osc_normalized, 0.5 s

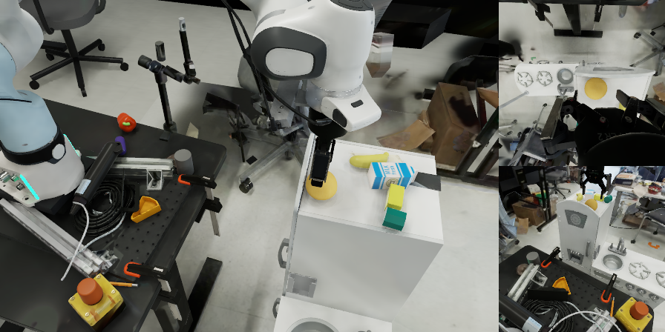R 617 123 181, -1 0 -100, -9 100 0, 90. Camera 665 -429 744, -24 66 -72, 94 34 0

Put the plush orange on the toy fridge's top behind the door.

[0.017, 0.016, -0.123, 0.000, 0.000, 0.000, -1.00]
